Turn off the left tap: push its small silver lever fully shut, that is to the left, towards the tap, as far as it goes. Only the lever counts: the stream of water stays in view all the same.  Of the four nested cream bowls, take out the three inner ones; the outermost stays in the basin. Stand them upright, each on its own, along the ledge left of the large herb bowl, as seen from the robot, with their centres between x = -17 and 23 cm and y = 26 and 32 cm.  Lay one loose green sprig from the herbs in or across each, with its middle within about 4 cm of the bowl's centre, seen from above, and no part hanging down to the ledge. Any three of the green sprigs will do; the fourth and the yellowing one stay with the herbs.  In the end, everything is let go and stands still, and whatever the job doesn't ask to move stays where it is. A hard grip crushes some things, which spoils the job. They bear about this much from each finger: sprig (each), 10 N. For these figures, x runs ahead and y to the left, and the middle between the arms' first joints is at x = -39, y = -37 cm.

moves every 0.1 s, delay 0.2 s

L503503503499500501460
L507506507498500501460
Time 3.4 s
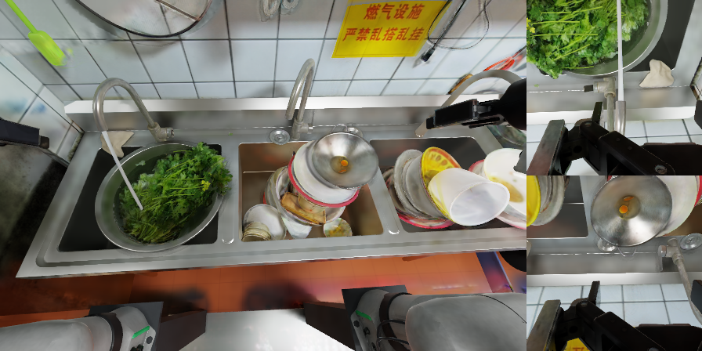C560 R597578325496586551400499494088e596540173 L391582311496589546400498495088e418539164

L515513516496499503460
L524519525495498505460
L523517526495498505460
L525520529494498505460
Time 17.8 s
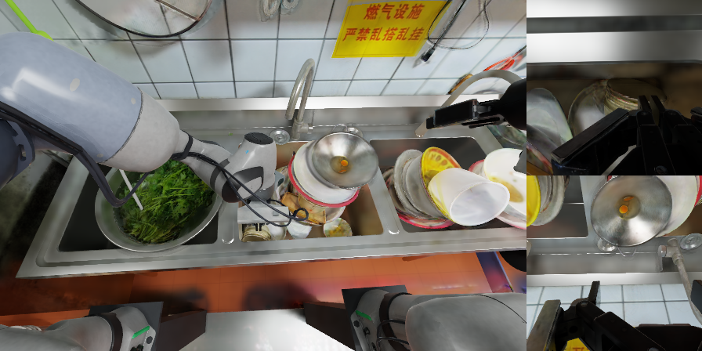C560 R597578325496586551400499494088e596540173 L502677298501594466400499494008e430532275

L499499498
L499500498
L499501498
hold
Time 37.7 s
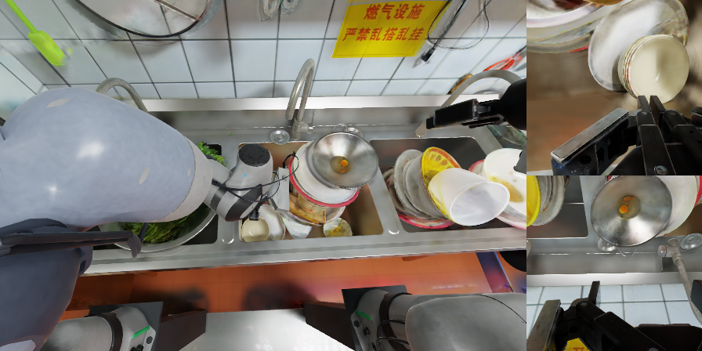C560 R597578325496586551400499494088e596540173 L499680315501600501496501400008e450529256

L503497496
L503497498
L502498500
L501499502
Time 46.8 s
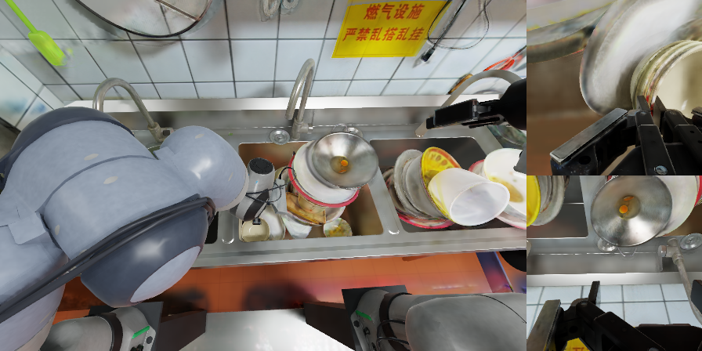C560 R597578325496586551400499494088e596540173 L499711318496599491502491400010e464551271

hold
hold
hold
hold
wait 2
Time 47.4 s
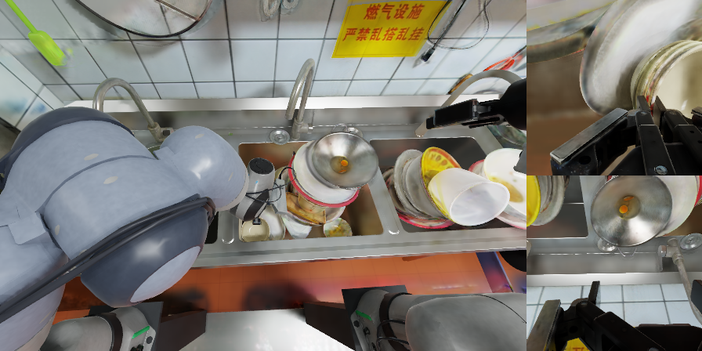C560 R597578325496586551400499494088e596540173 L499711318496599491502491400009e464551271

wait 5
L500499499499500500517
L500499499499500499517
L500499500500500499517
L500500500500500499507
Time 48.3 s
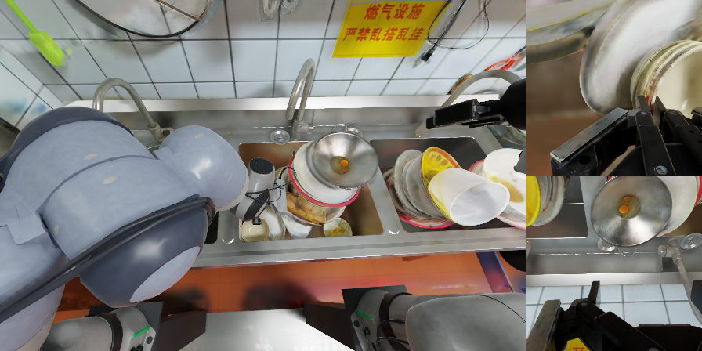C560 R597578325496586551400499494088e596540173 L499710318496599490502491400014e463551271

L499502498
L498504497
L498504497
L499504497
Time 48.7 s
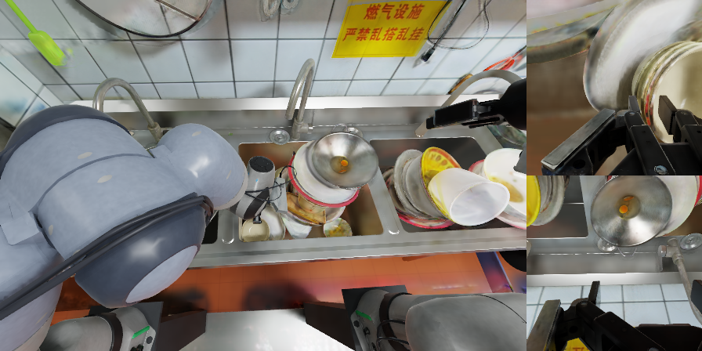C560 R597578325496586551400499494088e596540173 L499709319496599491503491400026e463550271

L500503498
L501502500
L501502501
L501502502
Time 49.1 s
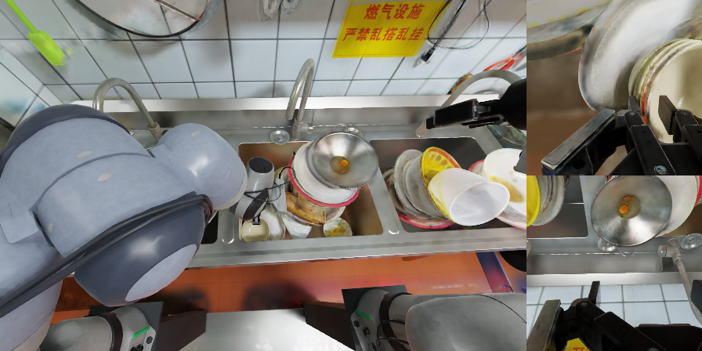C560 R597578325496586551400499494088e596540173 L499710318496599490503490401026e463550271

L501502502
L501502502
L500502501
hold
hold
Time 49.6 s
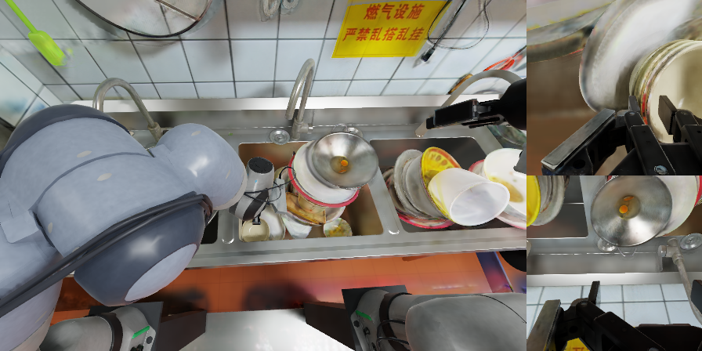C560 R597578325496586551400499494088e596540173 L499710318496599490502490400026e463550271

hold
hold
hold
hold
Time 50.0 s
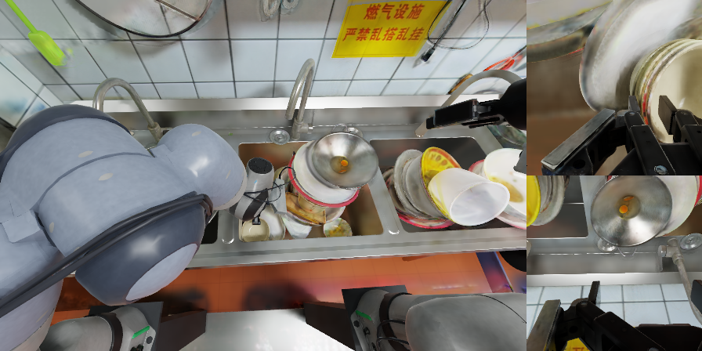C560 R597578325496586551400499494088e596540173 L499710318496599490502491400026e463551271

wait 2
L501502501
L500505501
L500507502
L499510502
L500508502
L502506502
L503503503
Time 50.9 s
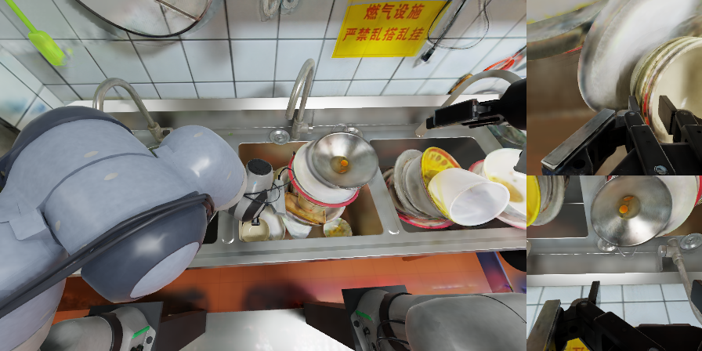C560 R597578325496586551400499494088e596540173 L498712318496599491502491400026e463551272

L504501503
L503500503500499500474
L503501502500499500474
L502501501499499500474
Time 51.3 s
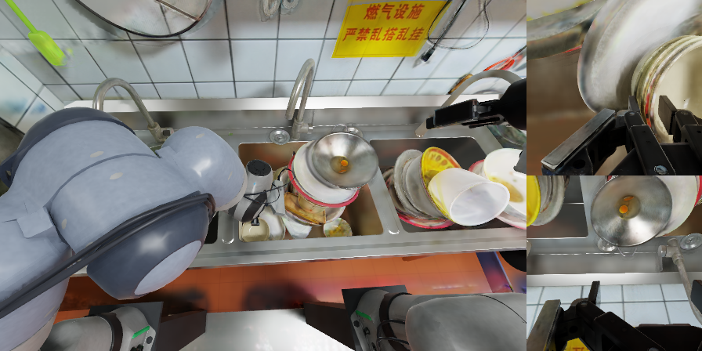C560 R597578325496586551400499494088e596540173 L498713318496599491502491400026e463552272

L501501501499500500488
L499501501499500501488
L499500500499500501489
hold
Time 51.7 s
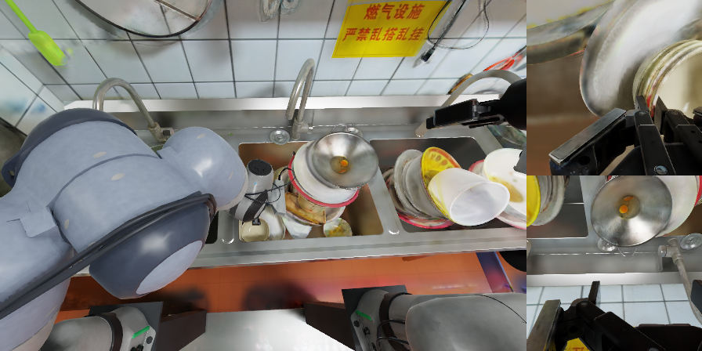C560 R597578325496586551400499494088e596540173 L499713319497600491502491400012e464553272

hold
hold
hold
hold
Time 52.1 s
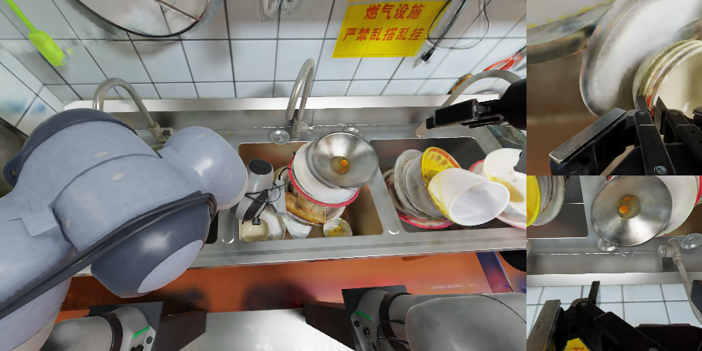C560 R597578325496586551400499494088e596540173 L499713319496599490502490401011e464553272

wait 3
L499496500
L499493500
L499484500
L499475500
L499463500
L499452500
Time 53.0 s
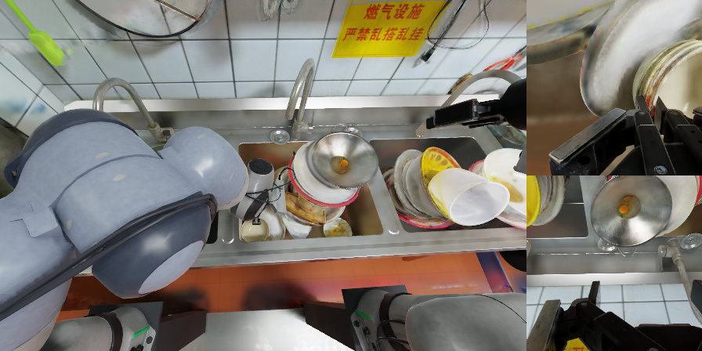C560 R597578325496586551400499494088e596540173 L499713319496599490502490401011e464552272

L499439499
L498430497
L496443494
L494460491
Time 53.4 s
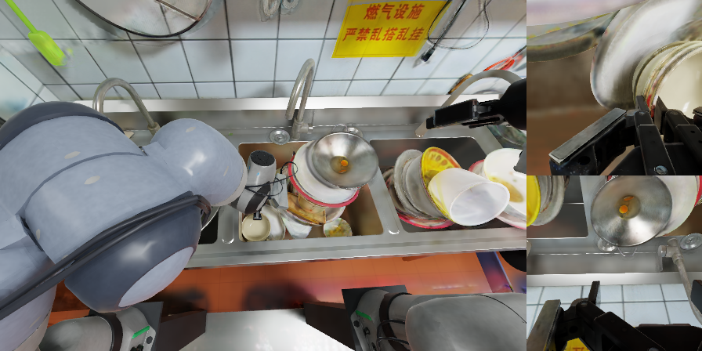C560 R597578325496586551400499494088e596540173 L500704321496599489502489401011e462548269

L492477490
L492489491
L493493493
L495493495
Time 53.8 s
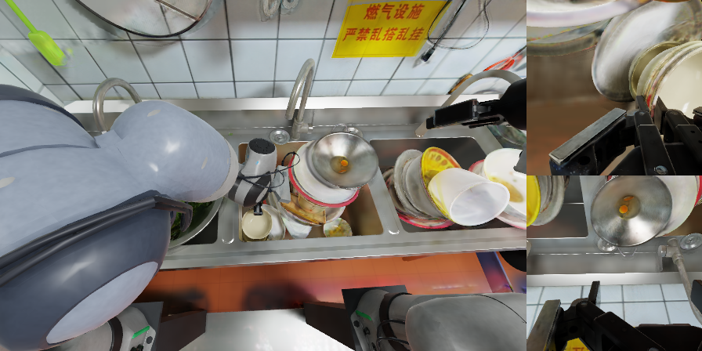C560 R597578325496586551400499494088e596540173 L500693321497599489503489401011e458540265

L496492497
L498491499
L498492500
L498495500
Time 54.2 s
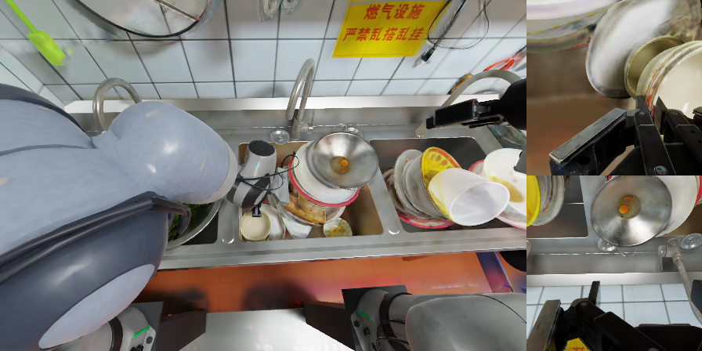C560 R597578325496586551400499494088e596540173 L499693319496599489502489401011e457539265

L498499500
L498502501
L498504501
L499504501
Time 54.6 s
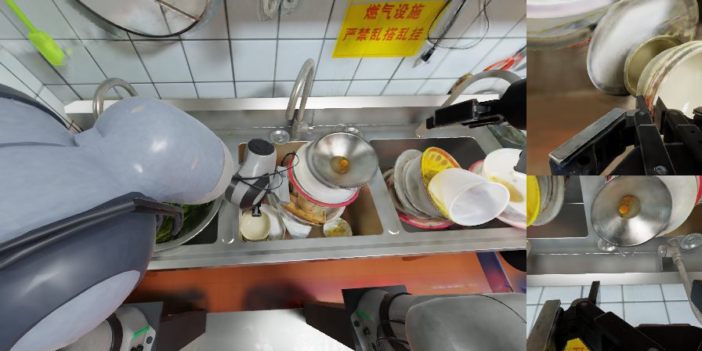C560 R597578325496586551400499494088e596540173 L499691319496599490502490401011e456538264

L499504501
L499504501
L499504501
L499504501
L499504501
L499504501
L499496500
L499488500
L499466500
L498444499500501500490
L498421498499502500490
L498407495
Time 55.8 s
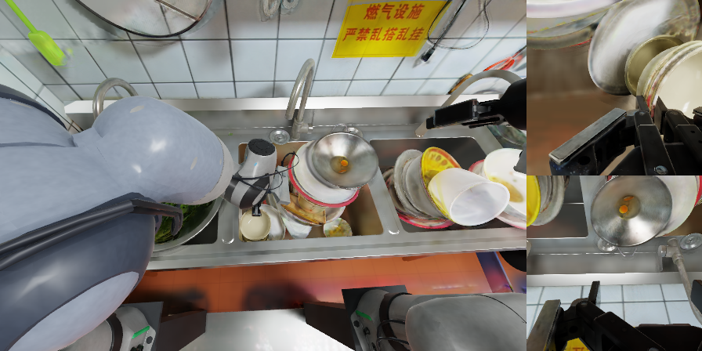C560 R597578325496586551400499494088e596540173 L499689320496599491502491400011e455536263

L498425492
L495427490
L493431488498501499490
L484434489498503499490
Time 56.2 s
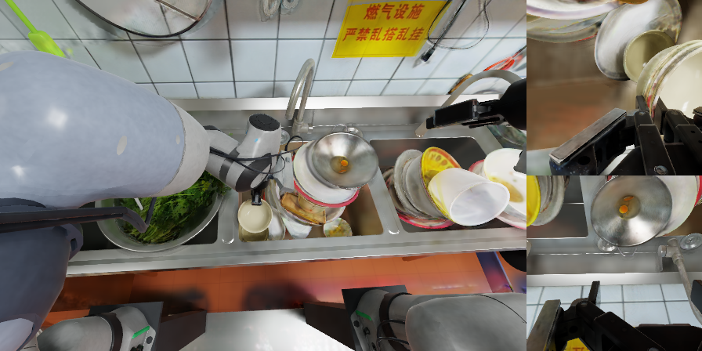C560 R597578325496586551400499494088e596540173 L498669321495599491500491400011e447527256

L477435489498504499490
L468446489498505498490
L461457488498506498490
L458466489498507497490
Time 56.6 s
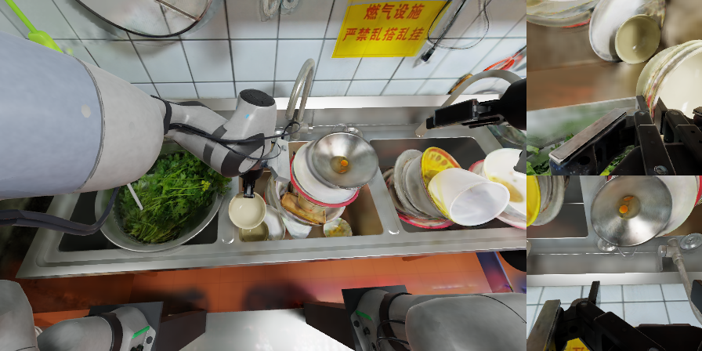C560 R597578325496586551400499494088e596540173 L492653320492599489499489401011e437520249

L470475491498506497490
L470477491498507497490
L469478492498507497490
L464476493498508497490
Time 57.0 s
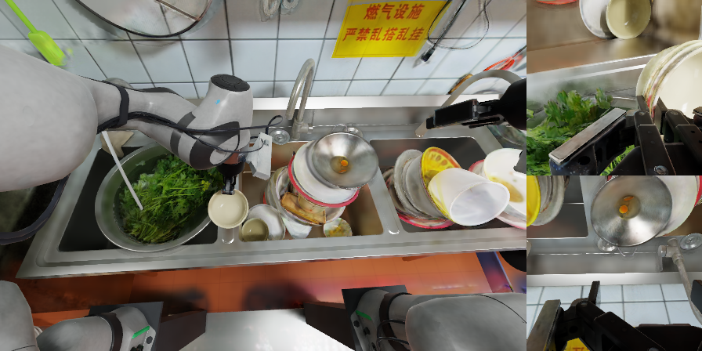C560 R597578325496586551400499494088e596540173 L479646318491599488495487401011e427516244

L472478494498507497490
L469477494499507497490
L467478493499507497490
L462478493498508497490
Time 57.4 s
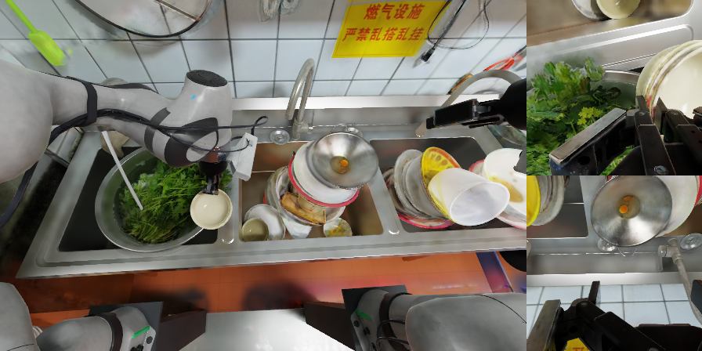C560 R597578325496586551400499494088e596540173 L468644316489598486490485402011e421514241

L471480494499506496490
L469481495499507496490
L467483494499507497490
L461484494498508497490
